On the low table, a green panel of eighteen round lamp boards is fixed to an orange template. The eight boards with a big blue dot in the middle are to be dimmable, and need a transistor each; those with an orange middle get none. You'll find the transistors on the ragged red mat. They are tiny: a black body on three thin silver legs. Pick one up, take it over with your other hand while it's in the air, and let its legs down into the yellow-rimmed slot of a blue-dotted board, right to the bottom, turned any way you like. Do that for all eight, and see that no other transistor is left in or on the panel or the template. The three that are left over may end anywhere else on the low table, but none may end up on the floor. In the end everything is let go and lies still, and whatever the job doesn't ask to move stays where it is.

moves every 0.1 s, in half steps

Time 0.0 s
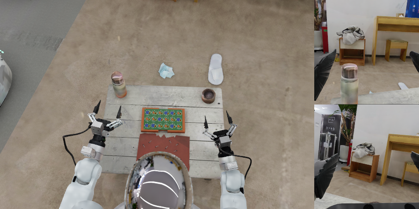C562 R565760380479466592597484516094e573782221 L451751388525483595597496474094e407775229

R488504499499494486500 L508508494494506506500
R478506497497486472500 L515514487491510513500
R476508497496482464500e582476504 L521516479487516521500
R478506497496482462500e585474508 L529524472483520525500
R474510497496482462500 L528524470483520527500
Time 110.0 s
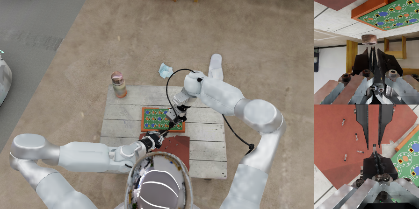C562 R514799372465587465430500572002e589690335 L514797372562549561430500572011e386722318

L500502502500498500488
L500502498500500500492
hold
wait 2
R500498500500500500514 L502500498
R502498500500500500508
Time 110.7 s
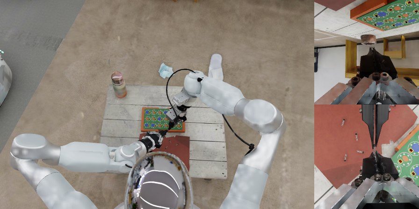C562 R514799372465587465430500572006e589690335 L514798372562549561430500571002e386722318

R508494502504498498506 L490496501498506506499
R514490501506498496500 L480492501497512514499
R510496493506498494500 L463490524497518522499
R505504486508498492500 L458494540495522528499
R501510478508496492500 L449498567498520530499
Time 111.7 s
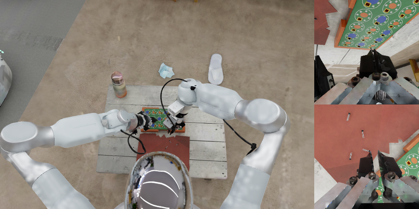C562 R515802367476594475428500569009e589684334 L500800387555576535462485591002e388703322

R497514478508496492500 L460516570498522530499
R497514478508496492500 L467516562497522528499
R497514482510496491500 L469518556498520530499
R497514482508496492500 L472520546498520530499
R497516482508496492500 L476518537498522530499
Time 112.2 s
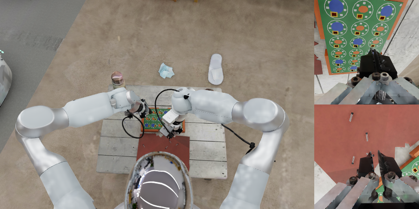C562 R514807363483597482426500567009e587682334 L494805399539590521488482598002e402695333

R497516482510496491500 L480516531496522532499e580454542
R497516482508494492500 L484516529496522532499e586456539
R497516484508494492500e494506504 L485514525498522530499
R499518488510496491500e496510504 L483514521498522530498
R495518482508496494500 L489512515498522532498
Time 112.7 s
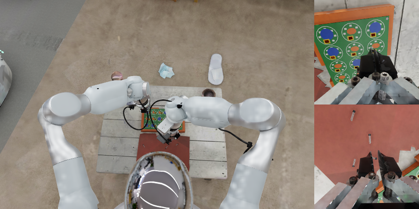C562 R513811361491599490424499565009e584682335 L491809403516598511514487598003e422687342

R497516484506496494500 L493510514498522532498
R499514488508496492500 L495512510499516522498
R502514492508496492500 L493512510501510516498
R499512490508496492500e494512506 L492514504498504508498
R500512496510496491500e498516506 L498514502
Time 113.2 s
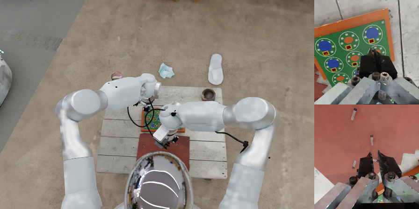C562 R513814360498600498422500562009e581683337 L490812404502600508527492596003e435686345

R497514488504498496500 L494512504
R499516490502498498500 L496510502
R500510496 L498506502e492512500
R502504496 Le492510500
hold
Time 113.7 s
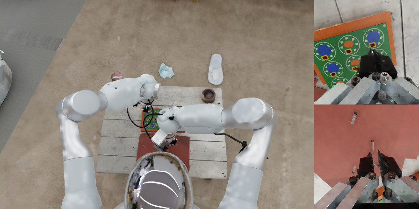C562 R513816359499600499421500562009e580685337 L490814404502600508527492596003e434688345

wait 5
R502506500
R502512500500498500500 L500502502
R500512500
R500512500 L500502500
R498512502500498500500e510526503 L500502500
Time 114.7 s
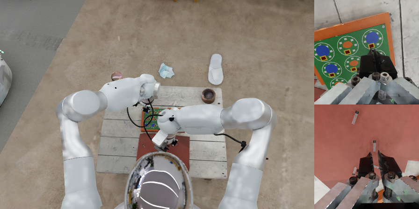C562 R513819359500600500420500560009e580686338 L490814404502600508526492596003e434689345

R500516500e512532503 L500504500
R498516498 L500504500e492512500
R500514498 L502504500e490514501
R498512502 L504504498
R498508502
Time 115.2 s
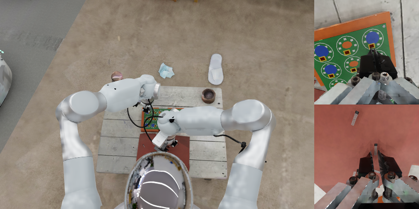C562 R513822358500600499420500560009e581690338 L490815404502600508527492596003e433691346

Re506512500
Re508510500
hold
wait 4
L498502500
L498506500
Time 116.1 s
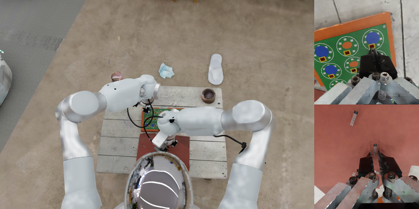C562 R513822359499600499420500560009e582692338 L490815404502600508527492596003e433691346

L500508500
L500512502
L500514502
L500512500
L500510500
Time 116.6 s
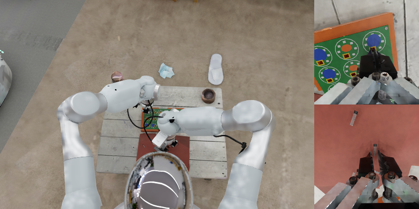C562 R513822359499600499420500560009e582692338 L490817404502600508526492596003e433693346

L500506500e494512500
Le494510500
hold
hold
hold
R500502500 L500498500500500500514
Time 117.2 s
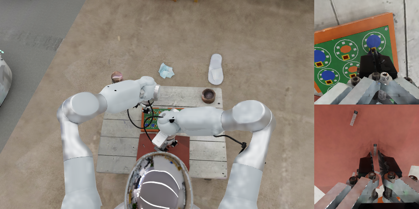C562 R513822359499600499420500560009e582692338 L490818405502600508527491596003e432694346

R500506500 L500496500500500500511
R500504500500500500491 L500490500500500500509
R500504500500500500491 L500484498
R500502500500500500495 L502476496502494494500
R500500500e510514499 L506472496503490486500
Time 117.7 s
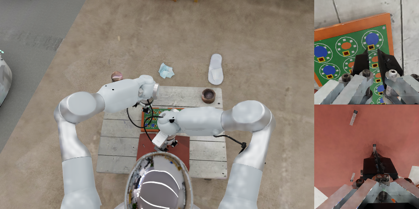C562 R513823359499600499420500560002e582692338 L490815405503600509525491596013e431693345

R500488500494500504500e524514493 L509458481503484478500
R496476498488504509500 L516446469505480474500
R501462514485508515499 L527442448505480472500
R505454524481508517499 L536446430505482472500
R512454537483510517499 L540458422503484474500e432488462
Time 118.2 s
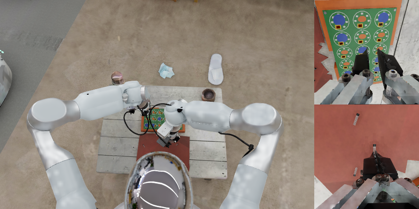C562 R513816359491599487422501562002e589694336 L493803397523596516503482598013e410691338

R508460540485510517499 L540466424503486476500e446488467
R508472530489508513499 L525478441503490484500
R507476528487508513499 L523484443501488480500
R505474526483508517499 L533482440503482474500e454510470
R508476534483510519499e518532495 L531490438503480472500e458508470
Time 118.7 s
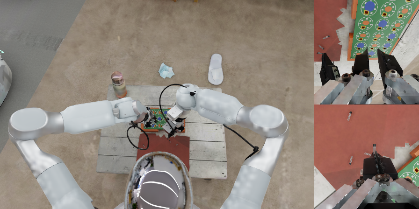C562 R515807366474593473426500568002e594697334 L501796382541587526481480596013e396693329

R508480530481510519499e512536497 L527494442503482474500
R503484524485508515499 L522498453503480476500
R503488522490506509499 L526498457503480474500
R499486516496504504499 L526498463503480472500e475530479
R497488512 L520502467503480472500e479532481
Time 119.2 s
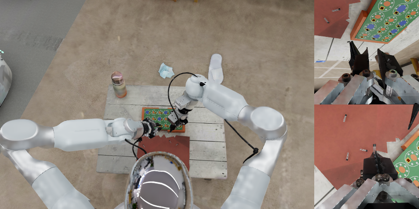C562 R516803371465587466430500572002e595701333 L507794375555574540458483589013e387700322

R496486508 L514508471503480476500
R496484508e488476505 L515510473501480476500
R494484508e486472505 L517506477501480474500
R498486508 L515506483503478474500
R494484504 L513508485503478474500
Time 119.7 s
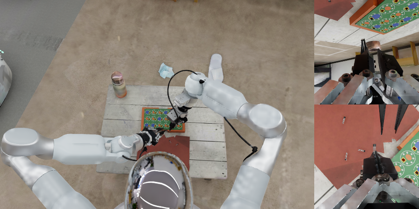C562 R516801372465587466430500572002e594698334 L510794372561560553440491579013e384710319

R492484500 L513510487503480474500
R494490498 L512512491501486480500
R496494498 L512514493499490488500
R498496500e488480503 L508508504502494494500
R498496500e486478505 L506506502
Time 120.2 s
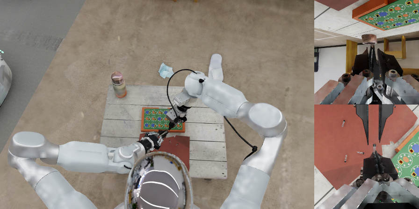C562 R515799372464587466431500572002e593696334 L513797370563549561430500572013e386719319

L502502504
hold
hold
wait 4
L502502502
L504504504
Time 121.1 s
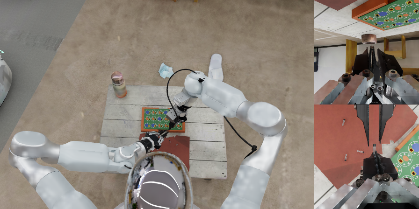C562 R515799372465587466430500572002e592694334 L514797371563548561430500571013e386719320

L504504504
L504504504
L502502502500500500488
L502502502500500500488
L500502500500500500492
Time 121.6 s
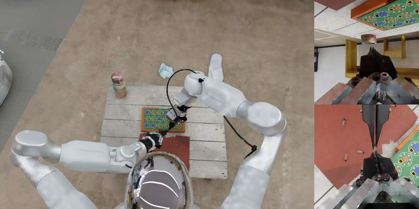C562 R515799372465587466430500572002e592694334 L514797372562548561430500571002e387720321

hold
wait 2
R500500500500500500514
R500500500500500500508 L502500500
R506496498502502498505 L490496497497510512499
R512492493504504494500 L480492493495520524499
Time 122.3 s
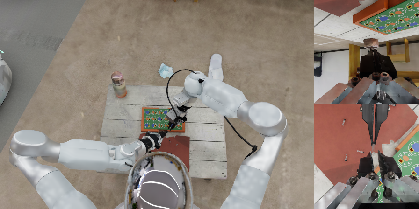C562 R515798372465588467431500572009e593693334 L513798371562554557434497575002e386717320

R509498477508504492500e515468487 L464484510497522528499
R502506464508506492500 L455490516495524528499
R501514452508506492500 L450498531495522528499
R500516454508506492500 L448504541498522530498
R497518452506504492500 L452510543498524530498
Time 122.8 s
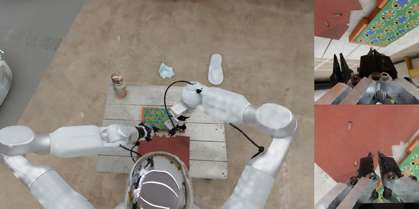C562 R515801364470592476436499577009e597687331 L503798375557572540456486589003e384703319

R496518454506504492500 L454514544498522530498e517466515
R496522454505506490500 L458518542498522530498e525466525
R494522456505506490500 L464518538495522528498
R494522458506504492500 L468520534496522530498
R494524460508504492500e504508500 L472522530498524532498
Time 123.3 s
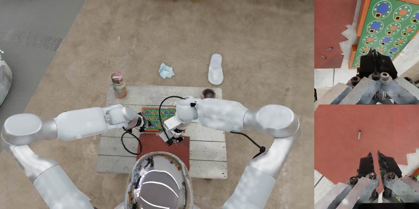C562 R514807355477596484441499580009e597686330 L494804382542587525481482596003e393693326

R496524464507506490500e500510502 L479520523498524530498
R492522464504506492500 L481520519496522530498e578444544
R493520472504506492500 L485518515496524532498e588440543
R495518478505506490500 L485516515498524532498
R497516480505506490500 L487514513498522532498
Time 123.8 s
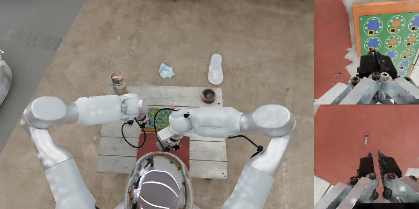C562 R513811350485598491446499584009e595687332 L491809384521597513508485598003e413682337

R497516480503506490500 L488514509496524532498
R497516484503506490500 L494512508496524530498e601462525
R497514486505506490500e461484516 L493512510497520528498e597470519
R497514488505506488500e451476517 L492510508499512516498
R504514492507504484500 L494512508
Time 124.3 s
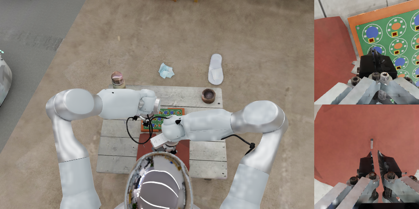C562 R512814347494600497452500588009e587685335 L490812385503600508527491596003e432677342

R500514496507504488500 L492512504
R498514492504502492500 L496510500
R500510492e470486508 L498504502
R500506496e478482503
R506500504
